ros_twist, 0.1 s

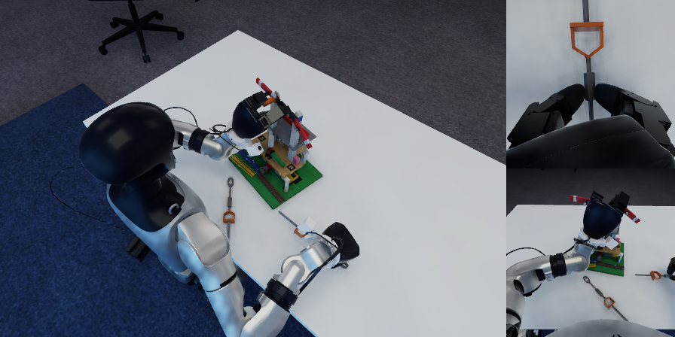R 230 -283 48, 4 31 -95, 100 -7 1, 10, tips -12 75 127, -11 93 124, -49 43 59. L 363 -35 255, 96 -29 1, -19 -59 78, 18, tips 6 69 125, 7 94 131, 46 40 57. Camera -106 -358 794, 43 39 -81, 67 -74 0

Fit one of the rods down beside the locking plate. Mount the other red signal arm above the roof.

right_twist: {linear: {x: 0.000, y: 0.000, z: 0.000}, angular: {x: 0.00, y: 0.00, z: 0.00}}
right_gripper: {position: 0.000}
right_thumb: {thumb_x: 0.000, thumb_y: 0.000, thumb_z: 0.000}
right_index: {index_x: 0.000, index_y: 0.000, index_z: 0.000}
right_middle: {middle_x: 0.000, middle_y: 0.000, middle_z: 0.000}
left_twist: {linear: {x: 0.002, y: 0.002, z: -0.013}, angular: {x: -0.41, y: 0.11, z: 0.00}}
left_gripper: {position: 0.000}
left_thumb: {thumb_x: 0.000, thumb_y: 0.000, thumb_z: 0.000}
left_index: {index_x: 0.000, index_y: 0.000, index_z: 0.000}
left_middle: {middle_x: 0.000, middle_y: 0.000, middle_z: 0.000}
